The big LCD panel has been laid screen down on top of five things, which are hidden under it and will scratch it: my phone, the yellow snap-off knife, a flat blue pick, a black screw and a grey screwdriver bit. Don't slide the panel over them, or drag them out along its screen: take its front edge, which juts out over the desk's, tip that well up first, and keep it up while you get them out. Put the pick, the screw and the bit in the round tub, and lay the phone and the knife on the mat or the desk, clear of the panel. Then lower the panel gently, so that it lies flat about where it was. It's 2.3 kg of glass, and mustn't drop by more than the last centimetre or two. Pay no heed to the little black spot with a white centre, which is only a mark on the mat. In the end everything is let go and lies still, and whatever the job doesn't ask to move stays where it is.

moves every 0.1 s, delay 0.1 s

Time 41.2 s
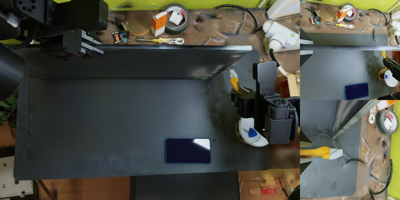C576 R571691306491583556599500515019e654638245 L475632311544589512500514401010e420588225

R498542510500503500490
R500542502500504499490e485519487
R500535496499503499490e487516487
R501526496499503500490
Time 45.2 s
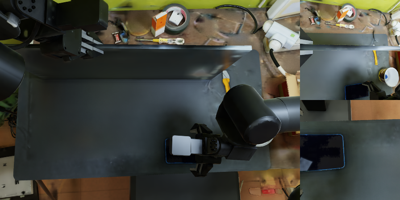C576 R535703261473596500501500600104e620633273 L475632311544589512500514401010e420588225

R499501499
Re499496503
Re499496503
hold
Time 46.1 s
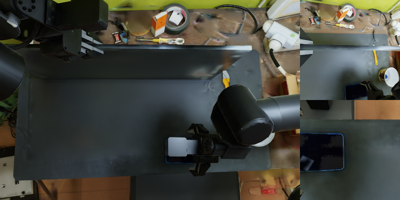C576 R534707261478597500502500600104e617632275 L475632311544589512500514401010e420588225

R501528499500501496500e488498503
R500520497e492494505
R502511501
R501505501
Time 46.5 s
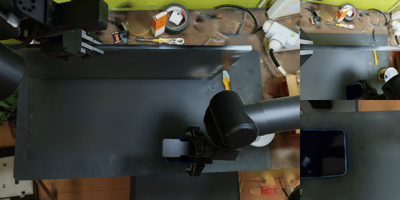C576 R534715261481598500503500600104e613632275 L475632311544589512500514401010e420588225

R501504500
R500502500500500500460
R500501500500500500460
R500501499500500500467
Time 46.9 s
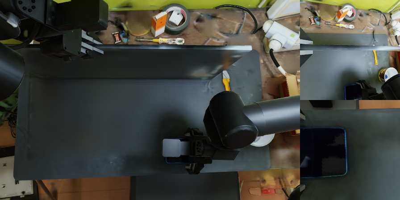C576 R534716261481598501503500600077e613632275 L475632311544589512500514401010e420588225

R500501499500500500486
R500500499500500500485
R500500499500500500485
hold
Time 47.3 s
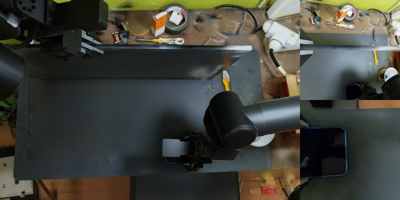C576 R534716261481598501503500600078e613632275 L475632311544589512500514401010e420588225

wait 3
R500493500500502501490
R500486500500504501490
R503475503500509502490
R507468506500513503490
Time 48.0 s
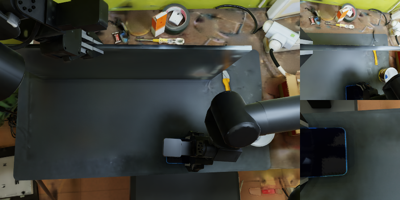C576 R535712261481598502507500600078e616632275 L475632311544589512500514401010e420588225

R520464513500520503490
R529463519501525503490
R539469524501527502490
R543473524501527502490
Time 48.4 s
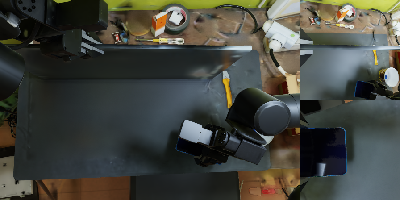C576 R546697267479597510542500591078e633630270 L475632311544589512500514401010e420588225

R545476527502528502490
R545478528501527502490
R543484532500527501490
R542488538501528500490
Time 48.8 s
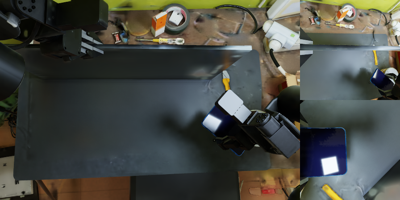C576 R565689279483597518574500567078e651625263 L475632311544589512500514401010e420588225

R538497544500527500490
R534503550500527500490
R529512556499526500490
R524518557498524500490
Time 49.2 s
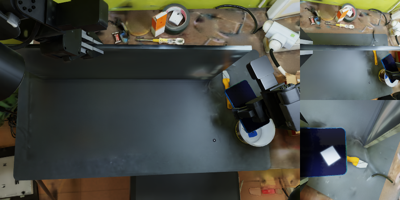C576 R578691298491597522594501534078e657622259 L475632311544589512500514401010e420588225

R521521559498523499490
R518521560498522499490
R516524554499519500490
R514528547499517500490
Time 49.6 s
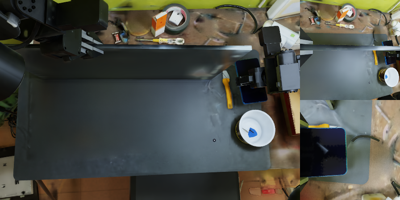C576 R586702321499598520600501504078e652624263 L475632311544589512500514401010e420588225

R510528530499511499490
R505525517500506499490
R501520507
R500517502
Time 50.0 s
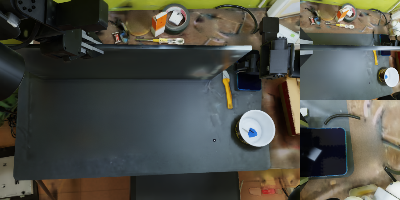C576 R588712329502598519600499493078e645627267 L475632311544589512500514401010e420588225

R500511501
R500508501
R500503502
hold
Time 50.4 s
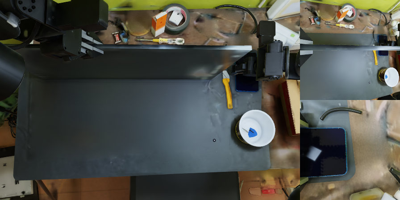C576 R588716329502598519600500493078e643628267 L475632311544589512500514401010e420588225

hold
hold
R500500500500500500515
R500500500500500500515
R500500501500500500512
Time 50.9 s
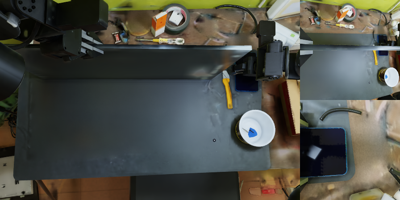C576 R588716329502598519600500493088e643628267 L475632311544589512500514401010e420588225

hold
hold
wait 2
R500490500 L499501495502500500491
R500482500 L499502490503500500491
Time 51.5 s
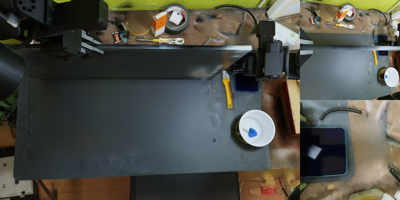C576 R588715329502598519600499493091e644627267 L474632311544589513500515401010e420587222

R500468502 L500504480506500499491
R500460503499500501500 L501506472509500499491
R500458505 L500510463511500500491
R501460506499500500500 L500513458512501500491
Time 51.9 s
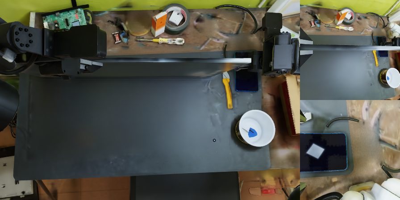C576 R588701329501598517600500493091e647624267 L474633301544586525500528404010e421585206

R500470504498500500500 L500516456513501500491
R500478505 L501519457512500499491
R501489502 L501522458512499499491
R501495501 L501523458512499499491e534500439
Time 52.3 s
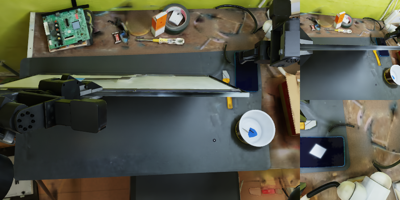C576 R588692330501599516600500493091e648621269 L474639285543579543499548412010e429583180

L502525458512500499491e537502445
L504526461512500498491
Re502491504 L505528462512500497490
Re502490504 L505530462512499497490
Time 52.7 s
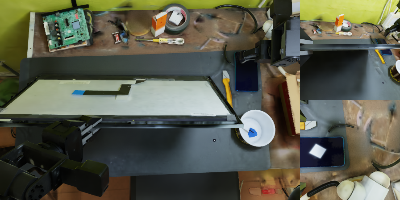C576 R588692330501599515600500493091e648620269 L473649270543569558497565424011e443583161

L505532464511499496490
L505532466512499496490
L505533469512499496491e530526479
L505534471512499496491e529530483
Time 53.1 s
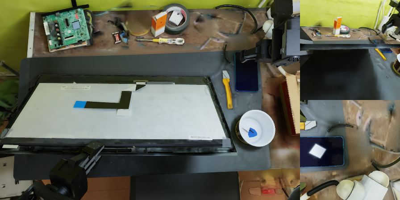C576 R588692330501599516600500493091e649618270 L473661257543556570497579438010e456588151

L505536474513499497491
Re501491504 L506536475513499497491
Re501491504 L506537478513499497491
L506538480513500497491
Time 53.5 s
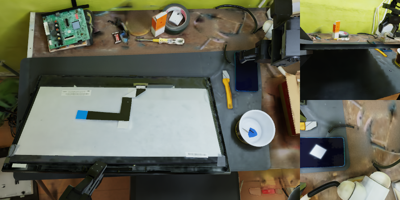C576 R588692330501599515600500493091e649617270 L473674248544543579497589454010e465600147

L506540483513500497491e503527506
L506540485513500497491e497525509
L506541487513500497491
L507541488513500497491
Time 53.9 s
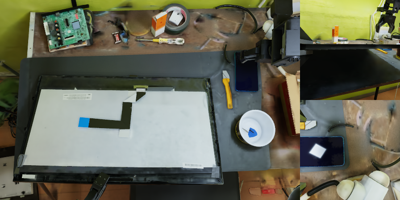C576 R588692330501599516600500493091e649616271 L472692241544523587498597475010e467614150

L507537492512500498491
Re500493503 L507534494510500498491e494529519
Re500492504 L506528497509500498491e492523518
L506524497507500498491
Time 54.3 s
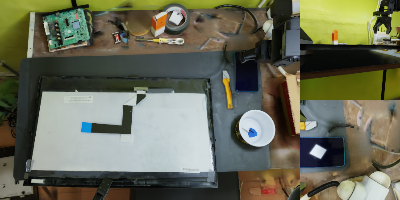C576 R588692330501599516600500493091e649615271 L473706238544509589499600491010e467627157

L506518498506500499491
L506514498505500499491
L505510499503501499491
L505507499502501499491
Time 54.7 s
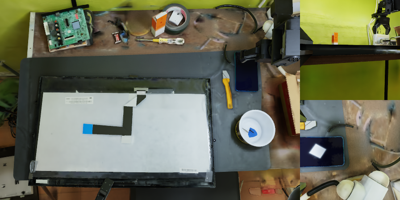C576 R588692330501599516600500493091e650614271 L473712238544503590499600497010e467633162

L505503498
L506501498
L506500498
L506500498
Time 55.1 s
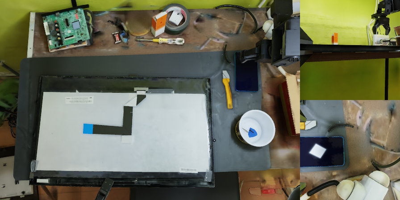C576 R588692330501599516600500493091e650614271 L473713238544501590500600499010e467635163

L506500497
L506500497
L505500498
L503500498
L502500498
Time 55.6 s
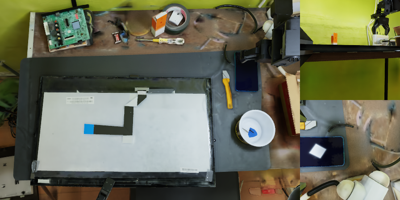C576 R588692330501599516600500493091e650614271 L474713238544501590500600499010e467635163

L502500499
L501500499
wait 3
L500502499
L500502499501500500491
L500502500
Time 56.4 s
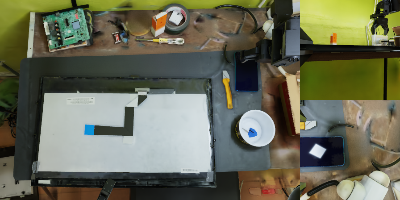C576 R588692330501599516600500493091e650614271 L474713237545501589500600499010e467635163

L500501501500499500539
L499501501500499500539
L499502501500499500531
L499504500499500501512
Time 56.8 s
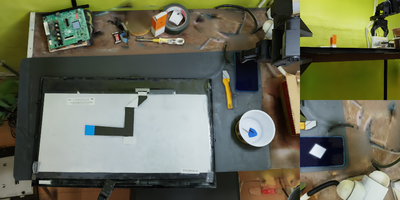C576 R588692330501599516600500493091e650614271 L474713238545499590501600501045e467636164

L499503500
L499502500
hold
hold
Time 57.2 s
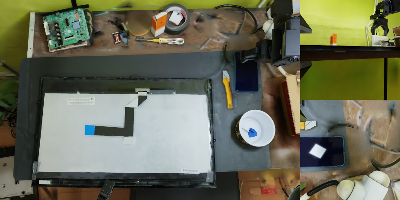C576 R588692330501599516600500493091e650614271 L474714238545500589500600500048e467636164

L496500494
L493500487
L489500477
L486501471
L486501469e489492500
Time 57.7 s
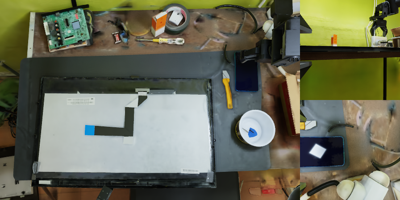C576 R588692330501599516600500493091e650614271 L471713230545500589500600500048e465634164

L487501470e489493500
L493501476
L496501483
L498500492
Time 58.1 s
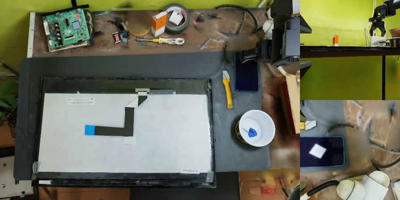C576 R588692330501599516600500493091e650614271 L467714221545500589500600500048e463633164

L499500496
L500500499
hold
hold
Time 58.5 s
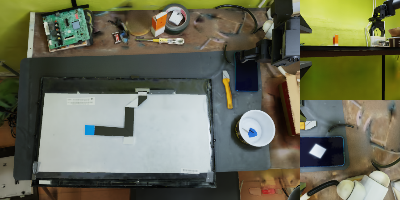C576 R588692330501599516600500493091e650614271 L466714220545501589500600500048e463633163

hold
hold
hold
hold
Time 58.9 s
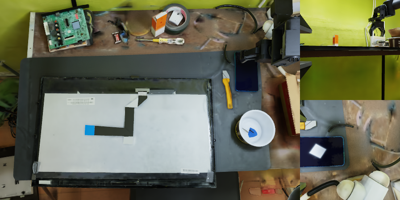C576 R588692330501599516600500493091e650614271 L467714220545500589500600500048e463633163

hold
hold
hold
hold
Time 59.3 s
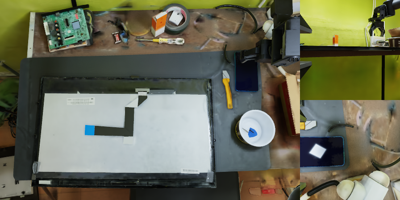C576 R588692330501599516600500493091e650614271 L467714220545500589500600500048e463633163

hold
hold
hold
hold
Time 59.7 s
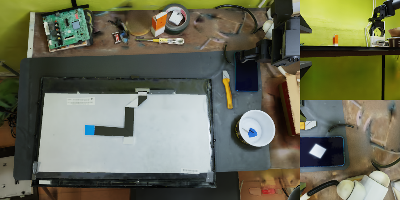C576 R588692330501599516600500493091e650614271 L467714220545500589500600500048e463633163

done
